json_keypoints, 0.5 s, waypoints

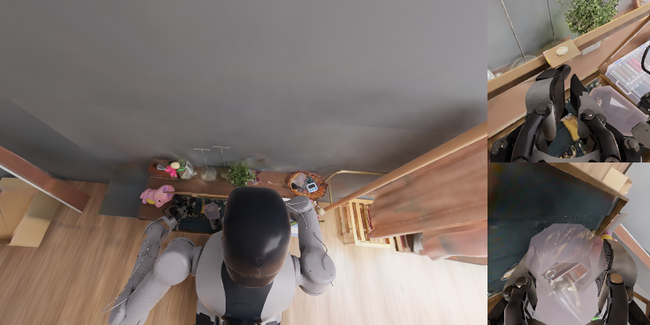R 205 198 75, -11 73 -67, -51 54 67, 63. L 296 307 241, 80 -55 -25, -57 -82 0, 0. Camera 19 18 1316, 45 3 -89, 9 -100 1
{"right": {"points": [218.3, 110.7, 156.1, 225.8, 175.7, 47.3, 183.6, 220.7, 103.0]}, "left": {"points": [200.3, 372.9, 270.5, 290.2, 298.5, 240.8, 301.6, 315.0, 240.8]}}

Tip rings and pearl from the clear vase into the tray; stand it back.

{"right": {"points": [207.6, 115.5, 146.9, 216.1, 194.7, 54.6, 186.7, 214.4, 78.8]}, "left": {"points": [200.2, 372.9, 270.5, 290.1, 298.5, 240.8, 301.5, 315.0, 240.8]}}
